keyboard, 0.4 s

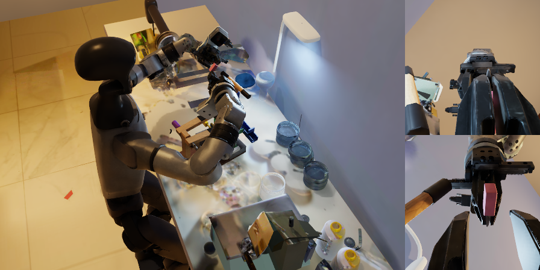R 38 723 865, -16 23 96, -79 -61 2, 29. L 45 713 923, 32 -43 -85, -79 -61 1, 2. Camera 1028, 0 75 67, 100 0 0

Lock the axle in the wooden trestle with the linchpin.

R> a2 f3 w16 i1 e1 j1 x7 L> x2
